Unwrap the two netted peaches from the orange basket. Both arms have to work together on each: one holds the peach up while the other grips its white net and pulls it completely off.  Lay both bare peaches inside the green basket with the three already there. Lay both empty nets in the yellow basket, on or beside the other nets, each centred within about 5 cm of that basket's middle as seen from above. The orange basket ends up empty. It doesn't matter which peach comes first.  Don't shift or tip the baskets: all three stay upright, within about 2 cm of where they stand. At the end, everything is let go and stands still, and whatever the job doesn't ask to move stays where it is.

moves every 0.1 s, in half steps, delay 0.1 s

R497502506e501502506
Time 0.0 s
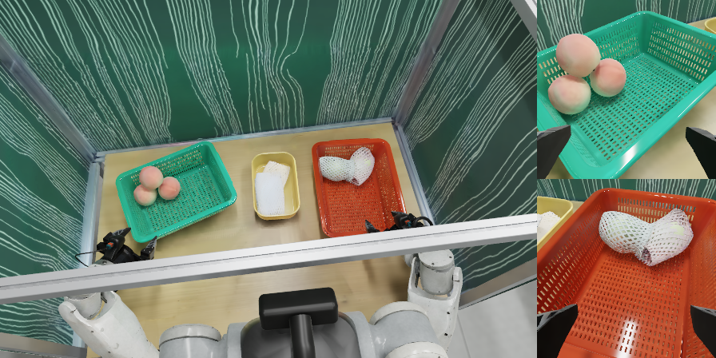C563 R575768354472558576594501534080e577757235 L402765344526556579594502467080e436760243

R493508521502496500500e502508520
R485516543504490500500e503518545
R474520563504484500500e506524569
R464522582504478498500e507526591
R456522600505472495500e509522610
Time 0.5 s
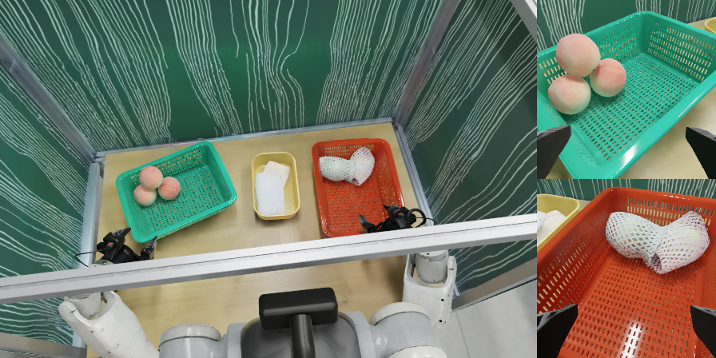C563 R570774365464558573590500544080e577759246 L402765344526556579594502467080e436760243

R449520609505468491500e510516624
R447518613504464486500e511504634
R449514613502462480500e510492640
R457510608499462476500e509478644
R470504601498462470500e510462640
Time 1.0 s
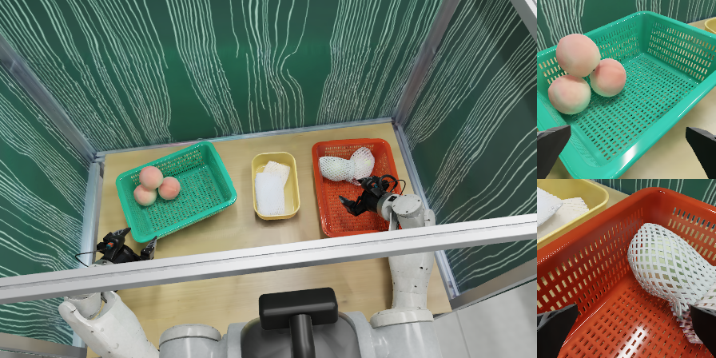C563 R557782387451563560572491568080e579760273 L402765344526556579594502467080e436760243

R491498592496464465500e511450634
R513490580492470463500e510440622
R534484570491474461500e511432610
R548476558490478463500e511430594
R559472545490484467500e509434576
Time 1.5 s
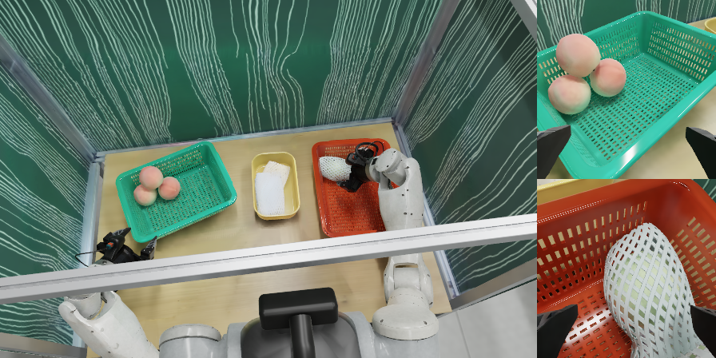C563 R559785405461584537542480589080e582748303 L402765344526556579594502467080e436760243

R558470535491490473500e507442559
R548472524494494479500e507456541
R530480516497496488500e505472523
R515490508499498494500e503486510
R508496503
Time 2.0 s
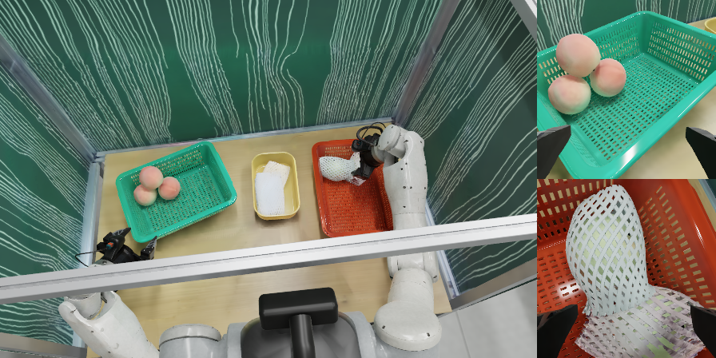C563 R568781410473591531533479592080e583738313 L402765344526556579594502467080e436760243

R504498500
hold
hold
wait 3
R494510503500498502474
R487520505500496504474
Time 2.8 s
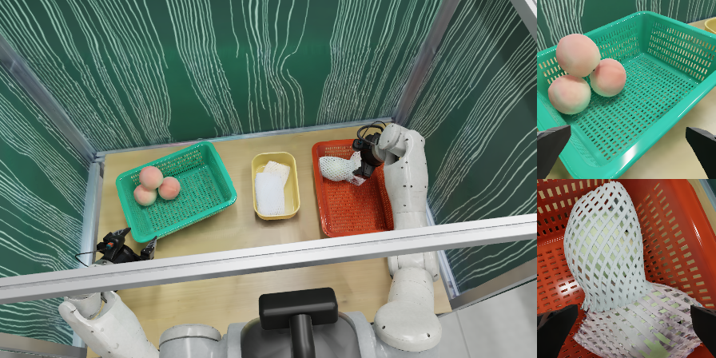C563 R569782410473592530532479592069e583737314 L402765344526556579594502467080e436759242

R481526506499496506485 Le483488476
R483518504 Le475484469
R483518506502496504500e510492501 L500506496
R481522508501494506500e512490503
R493526505 Le479484473
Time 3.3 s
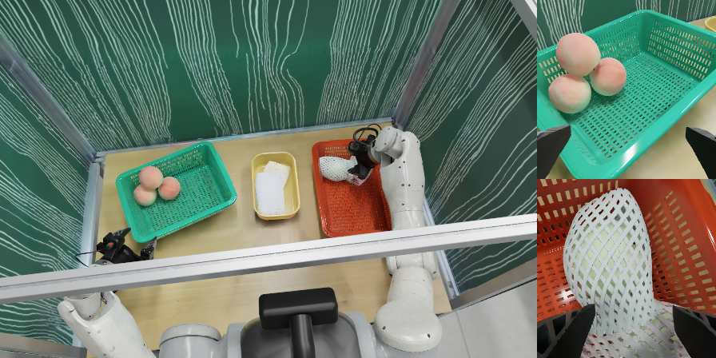C563 R564788411468590529529480594054e582737315 L402765344526557578594502467080e433758239

R491522507500498504500 Le474480467
R481524506499494506500 L500506496
R481522506499494506500
R487518505
R492518503 Le480484478
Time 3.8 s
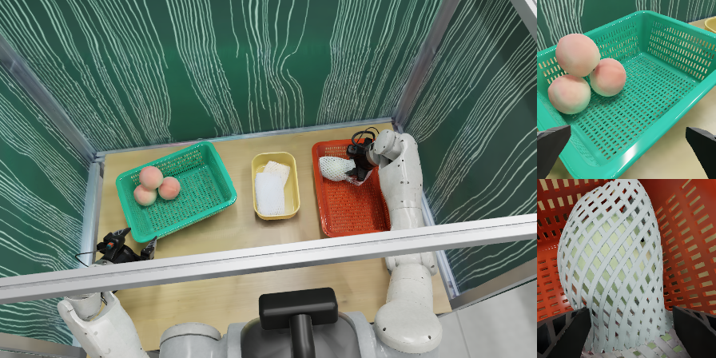C563 R563793413465590528527481595054e581735316 L402765344526556578594502467080e431756236

R492514501500500502460e506500499 Le480484480
R492506499500500502460e508498497 L498504498
R504500500500502498460 L500498500
R504498502502502500468
R498500502502500500468
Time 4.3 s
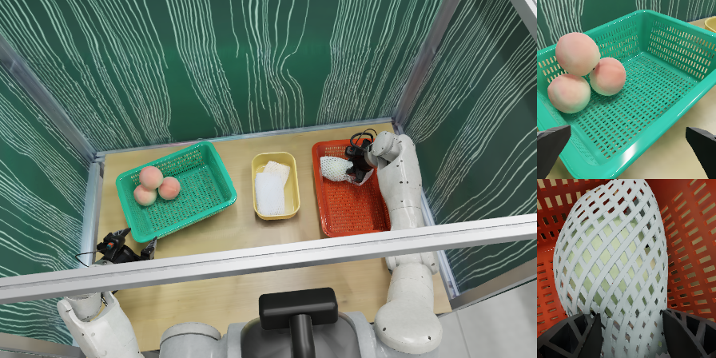C563 R562795413465590528527481594033e582735316 L402765344526556578594502467080e429754234

R500500500500500500468
R500486500 L507490511500510500500
R500474500502498502490 L513482524500518500500
R502456502 L518470536500528500500
R504446500504498504490 L523464545500534500500e415454538
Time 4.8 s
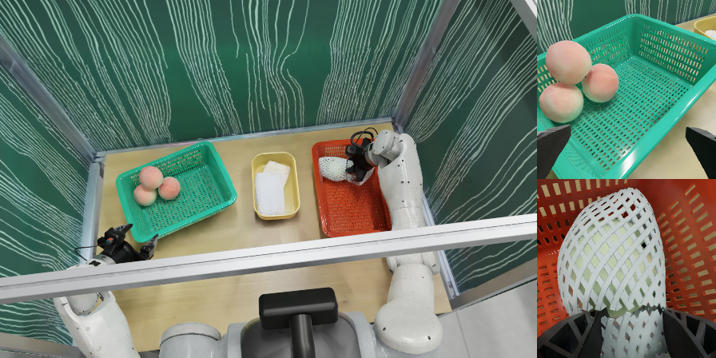C563 R562791412464589528526481595033e583734316 L405762347536557574590501456080e421750238

R504440502504498504490 L522460549500536502500e408442544
R506440503504498504490e528478501 L523466545498538504500
R502440502504496504490e528476503 L523464545498538502500
R510440503504496502490 L522462549498536500500
R500440502 L522460549498536500500e434418569
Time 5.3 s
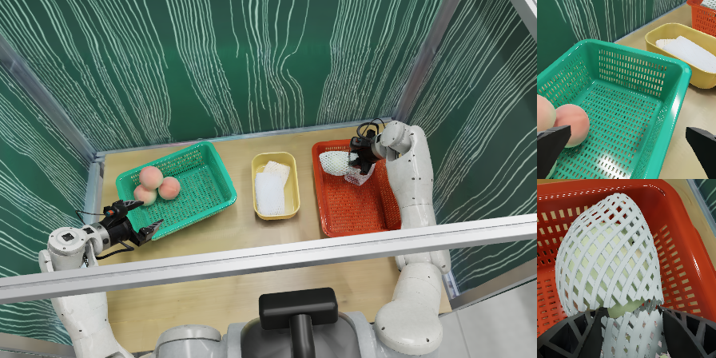C563 R562778412460587528524481595033e588731316 L411754358556558560573501431080e405739250

R490440501504498504490 L522460549500536500500e441410572
R478442501505496507490e522478501 L515466546498536504500
R474448499505496507490e524476501 L521464547498536502500
R478452497504496502490 L520454553502536502500
R472452499504494504490 L524450555502536500500e485386595
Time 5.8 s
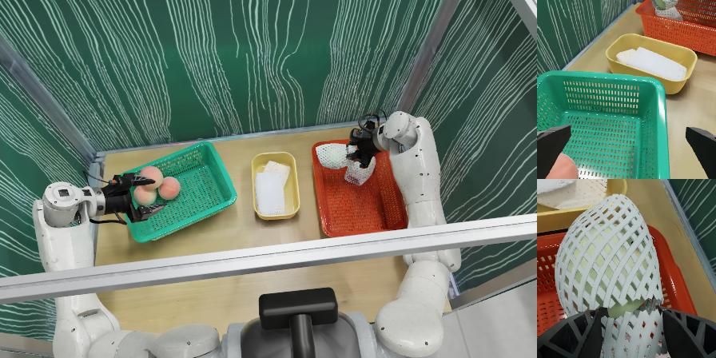C563 R557764411455584529522479595033e591727316 L419744370574558535543500410080e395721271

R476470499504496504490 L506470533500520502500e487414557
R488486501e506494499 L494482517500508504500e495450528
R496496500e508494499 L489492507
R502500500
R502496502
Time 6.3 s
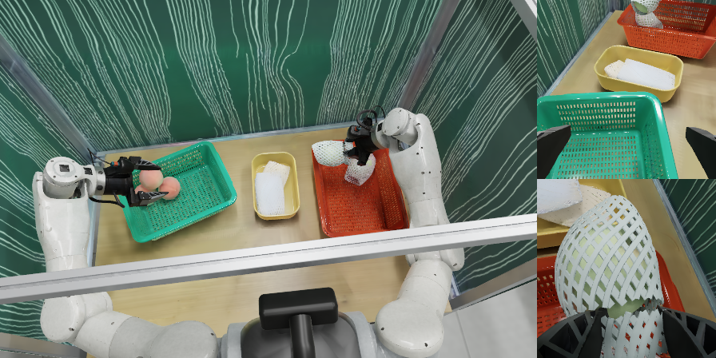C563 R554761411453583529521479596033e592726317 L420740374576559528535500406080e394710281

hold
hold
R470504500500496504490e489500507
R391516499501484512490e466506518
R290528490499468524490e432510530
R210528466498458532490e401512539
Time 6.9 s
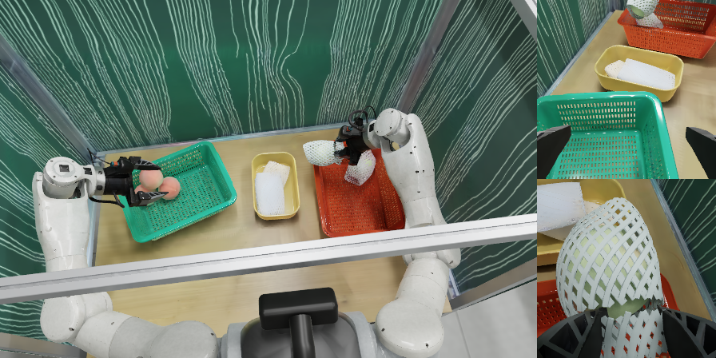C563 R541763411446580526515479597033e588726318 L419740374576559528535500406080e394710281

R173514440498456538490e381510538
R292502452499472524490e423506521
R306494437497474522490e421500517
R283488424497474526490e412496516
R270486401495472524490e402496513
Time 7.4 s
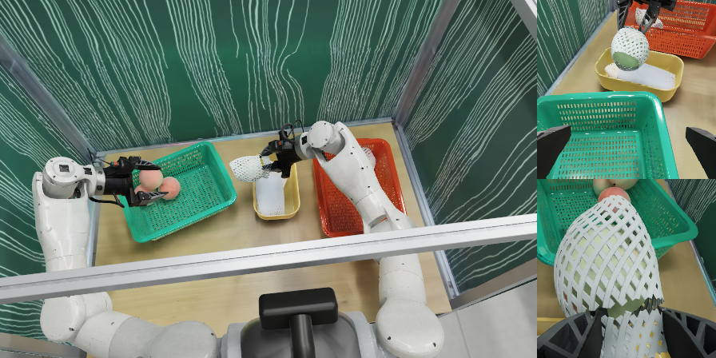C563 R474765396421562504491482598033e567728325 L419740374576559528535500406080e394710281

R355484433498482516490e435494504
R441492471499492506490e471496503
R487500494
hold
hold
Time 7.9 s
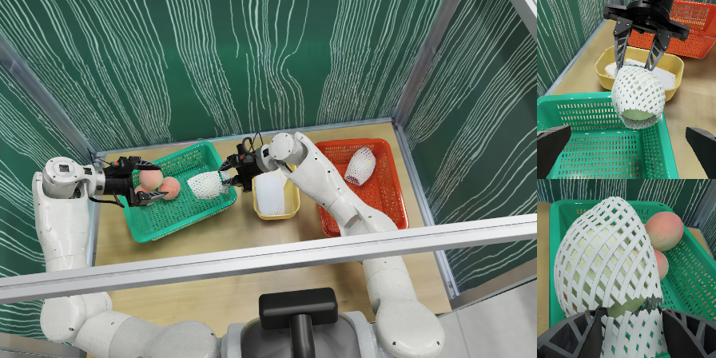C563 R456763388417556497485482597033e556727326 L419740374576559528535500406080e395712281

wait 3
L519518506500502502500e504510504
L568562524499502508500e517538512
L623606536500504514500e532572518
L651622532505504513500e543592511
L636600522509500509500e544588499
L592562509507498505500e531562492
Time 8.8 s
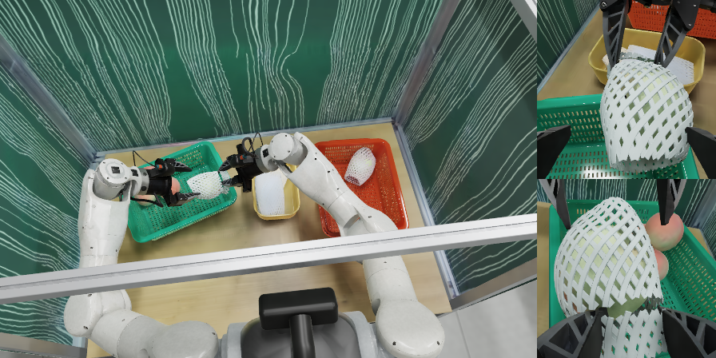C563 R457764389418557498486482597033e556727326 L444762382568567531534508406080e400723283

R498496496 L544522501e515528494
R493494491 L518500502
L502500500
hold
hold
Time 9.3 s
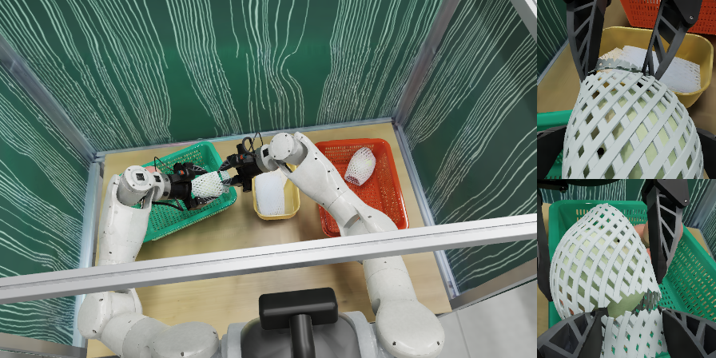C563 R456763388417556497485482597033e556727326 L449765382568566532535510407081e403729283

hold
L500500500500500500460
L500500500500500500460
L500500500500500500460
L500500500500500500460
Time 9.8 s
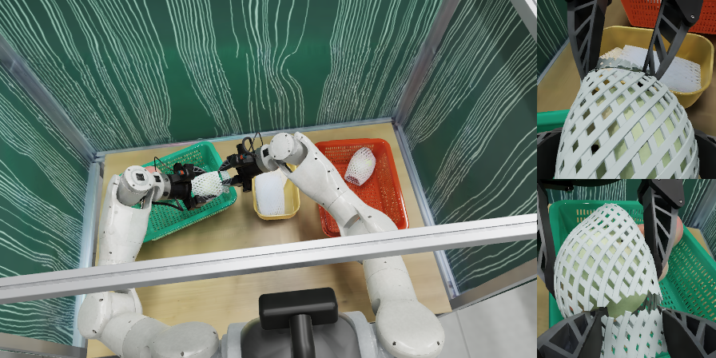C563 R456763388417556497485482597033e556727326 L449765382568566532535510407073e403729283

L500500500500500500460
hold
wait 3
R513500506502500496490e509492505
R548500520506498483490e530466516
R602498540510500467490e555434527
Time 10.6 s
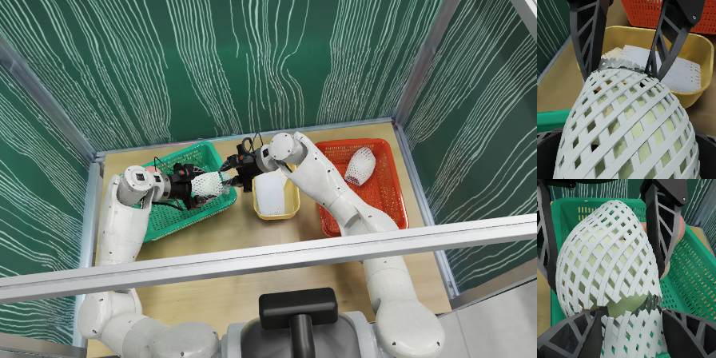C563 R459764388420560496482482597033e559723328 L449765382568566532535510407073e403729283

R650492564511508457490e575410529
R677486571509514455490e582402522
R671478566508516463490e573412511
R623476549505512476490e552440502
R558484525503506490490e522472501
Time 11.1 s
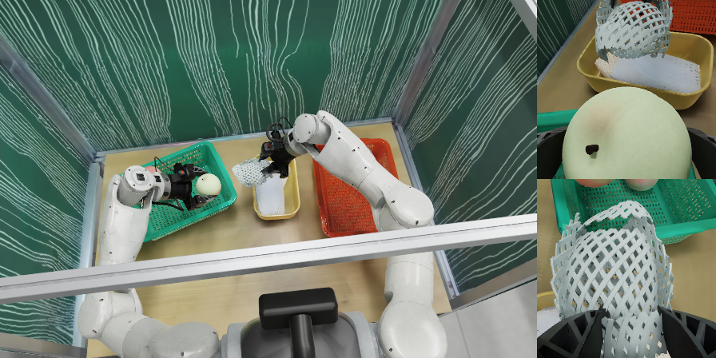C563 R494763400444582505483483597033e573707332 L449765382568566532535510407073e403729283

R513492508
hold
hold
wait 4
L497510510498496502490e504502504
L486536537495486505490e514506518
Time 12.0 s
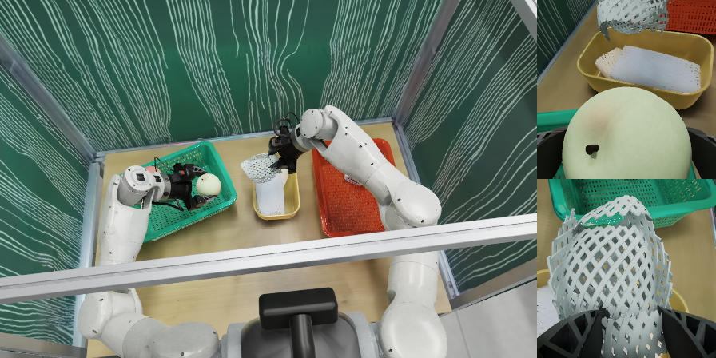C563 R496762401444583506484482597033e575705332 L448766383567567533536509407073e405730284

L474568565495474509490e528512535
L464596580492468517490e541514549
L458610582491466523490e548512558
L459608574491468527490e551506560
L459596558491474529490e550502554
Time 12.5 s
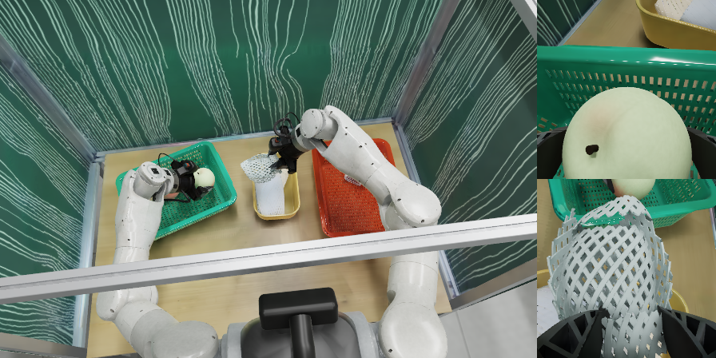C563 R496762401444583506484482597033e575705332 L439787400547577543556512418073e411732293

L467570542493482525490e543498545
L479540526496488516490e527496529
L493514511499496506490e511498511
L498506502
L500506498
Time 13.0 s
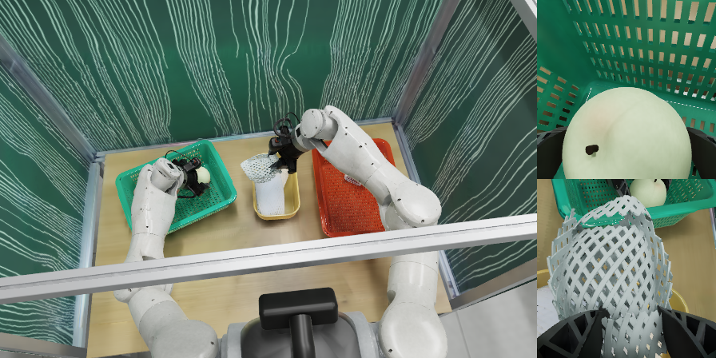C563 R496762401444583506484482597033e575705332 L433798408530584545564518425073e419732301

L500504498
L500504498
L500506498
L500506498
L500504498
L500504498
R498502502500504502490e502502500 L500504498
R493510505500510504490e506508497 L500504498
R493522509501520506490e513514493 L500504498
R493538511499528508490e519522490 L500504498
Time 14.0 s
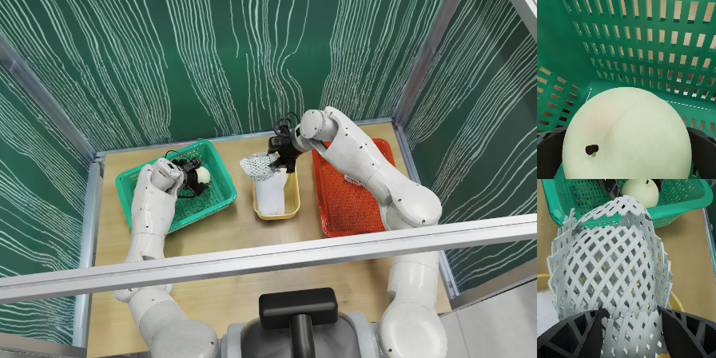C563 R495763403443581510490481598033e576705331 L433798408529584545564518425073e419732301

R503550508499534508490e524528487 L500504498
R513560506497538506490e528530483 L500504498
R527568497496538502490e530530483 L500504498
R537572492495538495490e528530481 L500504498
R542572487495534493490e526528483 L500504498
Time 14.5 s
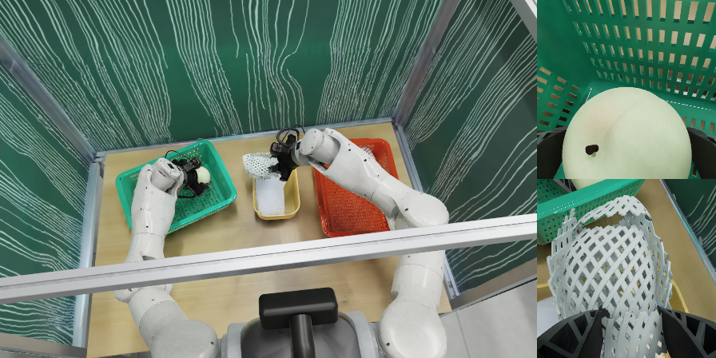C563 R498776406448580531527481594033e582712328 L433798408529584545564518425073e419732301

R541564481495526491490e522522482 L500504498
R539552480495520491490e518518486 L500504498
R524532485496512496490e511512491 L500504498
R511518491e507506495 L500504498
R502506496 L500504498
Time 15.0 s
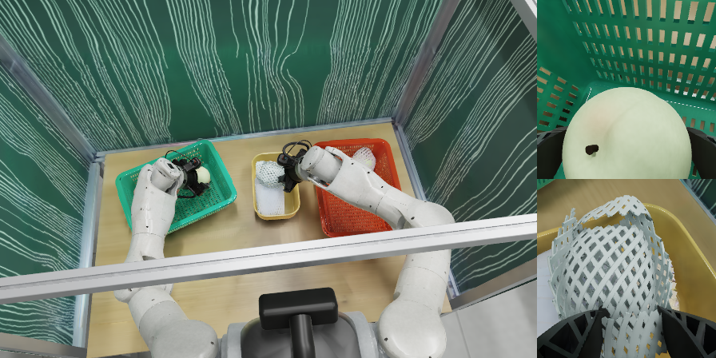C563 R505786403457583536540482590033e586715325 L433798408529584545564518425073e419732301

L500504498
L500504498
L500504498
L500504498
L500504498
L500504498
L500504498
L500504498
R500500500500500500519 L500504498500500502514
R500500500500500500519 L500504498500500502508
R500500500500500500516 L500504498498500500507
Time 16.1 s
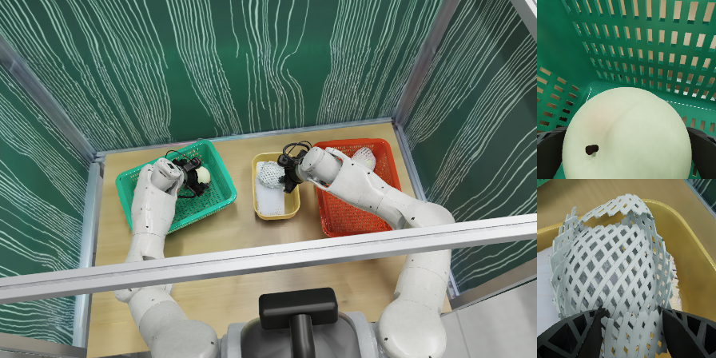C563 R505787402457583536540482590048e586716325 L433799408529585545564518425077e419732301

hold
hold
L504496502
hold
R502482498502508504500 L499472492501506494500
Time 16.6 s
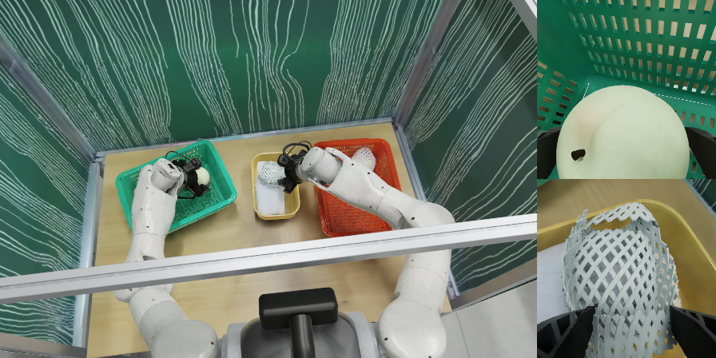C563 R505787402457583536540482590050e587716324 L433799407529585544564518425078e419731301

R504466496505514509500 L496448481501514488500
R511446491506522515500 L485416474504518480500
R518440488506528517500 L483398470503522476500
R518434488508528517500 L479388469503524476500
R516438484508528517500e538508470 L481388470505524476500
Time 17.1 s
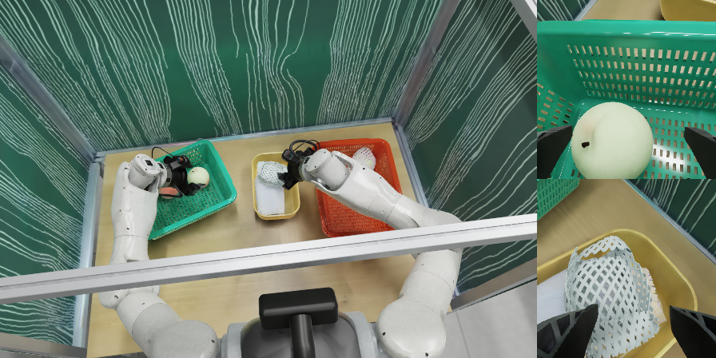C563 R507772402456575550560483578050e593718320 L433779400552577537550508414078e412727298

R510468487503516510500e524498485 L484434484504512486500
R507492495 L488478499
hold
hold
hold
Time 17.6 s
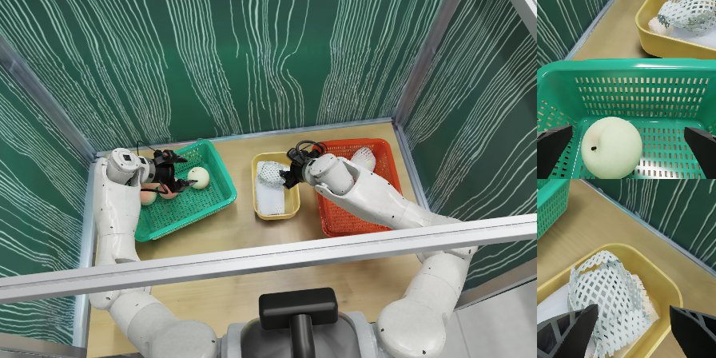C563 R509768400456572554566485574050e597719317 L431771398558573536546506412078e409723297

R502498504500502500500e500500500
R507498513502508504500e500498500
R515494526501516506500e500498500
R528494535499524508500e500496502
R541492547499532512500e500494502
R552494552496538514500e502494502
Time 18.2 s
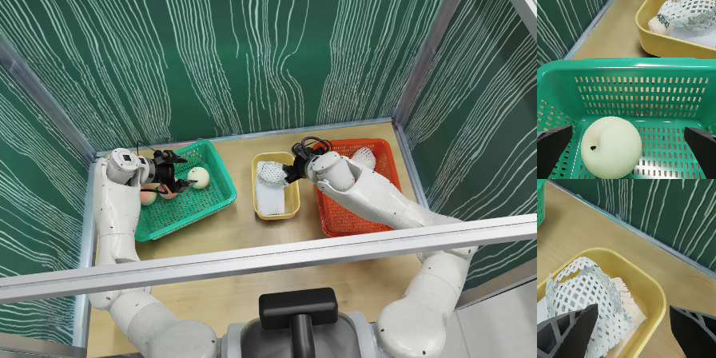C563 R514767407461570560578491561050e597719317 L431771398558573536546506412078e409723297

R568502552495546511500e502494502
R583506550493552511500e502492502
R592512541489554509500e502492502
R603518530485558508500e502492502
R605524516483560506500e502492502
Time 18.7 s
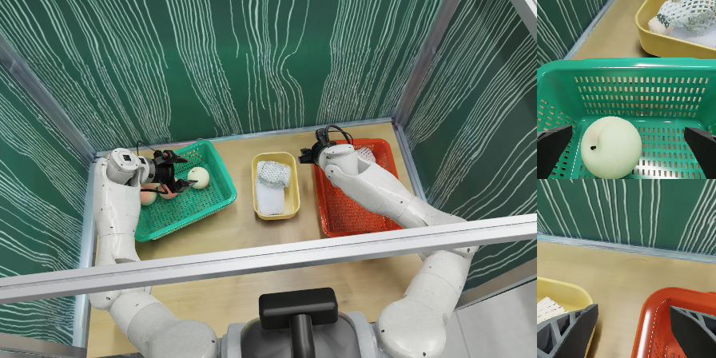C563 R532769417482572567597502524050e597717318 L431771398558573536546506412078e409723297

R607530500479558504500e502492502
R600532486475554503500e502492502
R592532472475552503500e502492502
R581528463476548501500e502492502
R565524459476540499500e500494502
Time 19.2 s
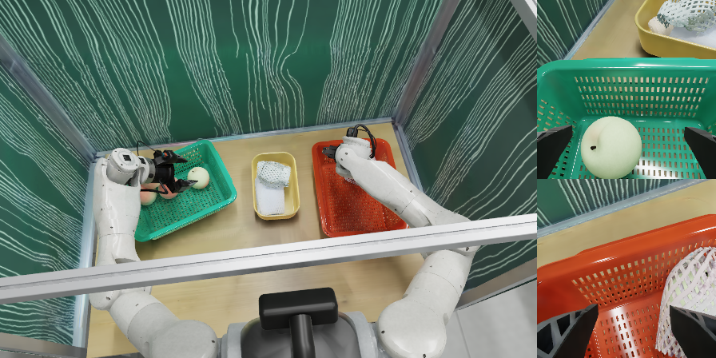C563 R559779412512586549595505469050e598715318 L431771398558573536546506412078e409723297

R551518464480532500500e500496502
R534512470484522500500e500496502
R518506480490512501500e500498502
R509500495496506500500e500498500
hold
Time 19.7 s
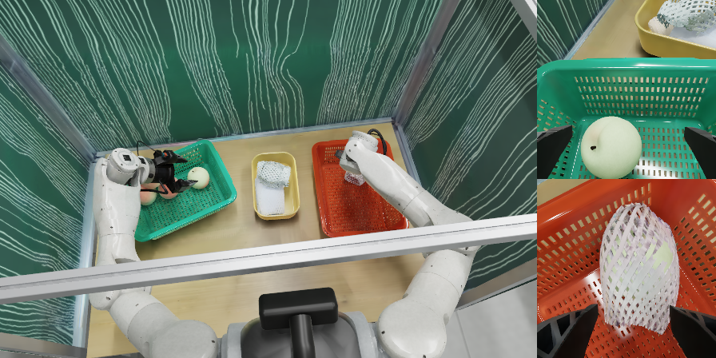C563 R567782405519591536588500453050e598715318 L431771398558573536546506412078e409723297

hold
R496500500
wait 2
R500512502
R502522502
R506530503500498500500
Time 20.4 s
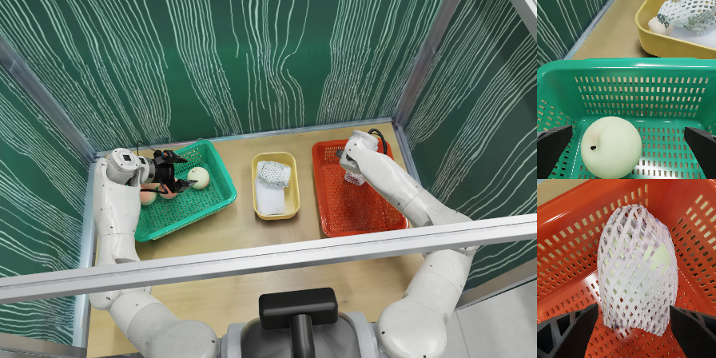C563 R567783406519591536588500453050e597715319 L431771398558573536546506412078e409723297

R504524500
R506524501
R504526502
R506532501500498502500e500500500
R506534501e500500500
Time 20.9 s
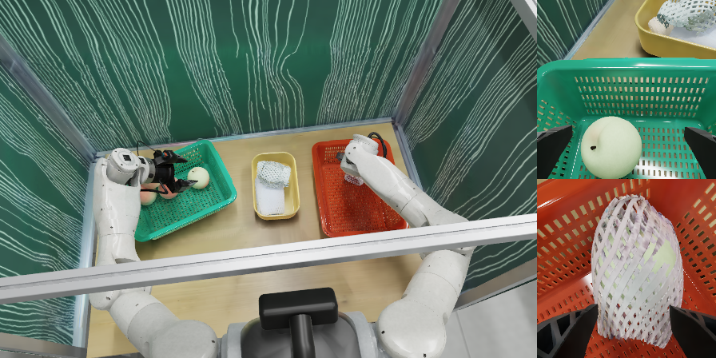C563 R568790406518592536589501454050e597716318 L431771398558573536546506412078e409723297

R510528503
R509518505
R502520500
R500522498
R500516498500500500460
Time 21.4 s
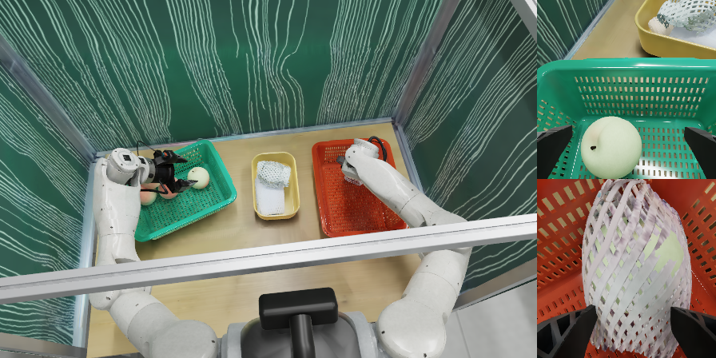C563 R569795407518591536589501454050e596717319 L431771398558573536546506412078e409723297

R500508498500500500460
R500502500500500500462
R500502500500500500475
R500502500500500500475
R502502500500500500475
